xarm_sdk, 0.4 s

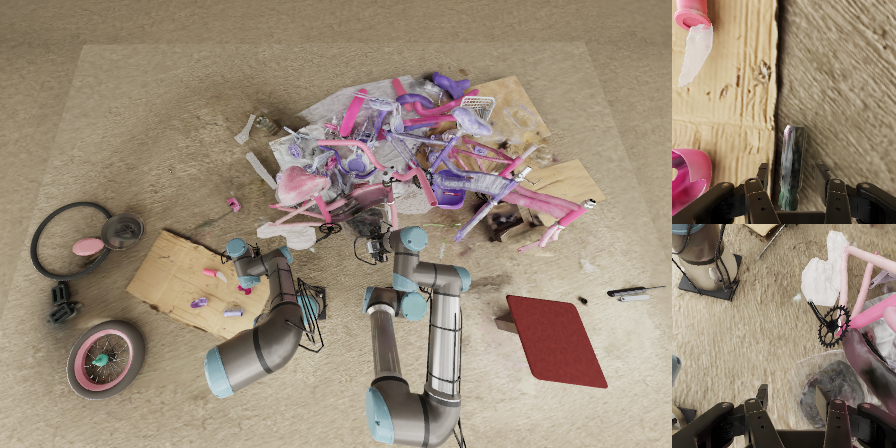R 249 -58 272, 9 26 -96, 97 17 14, 54. L 204 498 23, -14 7 -99, 91 -38 -16, 52. Camera 94 113 1248, 25 -3 -97, -3 -100 2
right.set_servo_cartesian([248.7, -57.7, 271.7, 171.6, -13.8, 102.1])
right.set_gripper_position(522)
left.set_servo_cartesian([204.4, 498.3, 22.8, -171.0, -0.3, 67.5])
left.set_gripper_position(504)

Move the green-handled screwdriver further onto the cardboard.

right.set_servo_cartesian([248.7, -57.7, 271.6, 171.6, -13.8, 102.1])
right.set_gripper_position(526)
left.set_servo_cartesian([203.5, 498.3, 20.7, -171.0, -0.2, 67.4])
left.set_gripper_position(509)
